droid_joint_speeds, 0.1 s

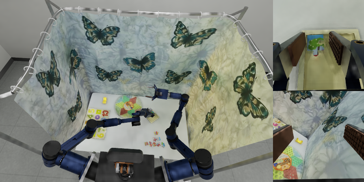R joints 159 -114 -57 24 108 -143, 586 -105 325, 11 99 -2, 75 -7 66, 75. L joints 12 113 -31 -60 29 -38, 545 -188 25, 45 -50 -74, -75 -66 0, 38. Camera -146 -44 1390, 57 2 -82, 6 -100 2

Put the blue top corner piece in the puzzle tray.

[0.00, 0.00, 0.00, 0.00, 0.00, 0.00, 0.00, 0.02, 0.00, 0.03, 0.12, -0.01, -0.02, 0.49]
